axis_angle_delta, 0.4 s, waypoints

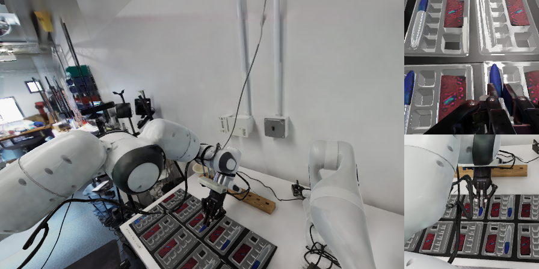R 539 86 38, -69 -10 -72, -15 99 1, 14. Camera 290 -402 644, 50 80 -34, 81 -57 -16

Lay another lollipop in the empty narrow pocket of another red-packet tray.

position: 0.0 0.1 0.3; rotation: -0.57 -0.31 -0.76 0.4; gripper: 0.0
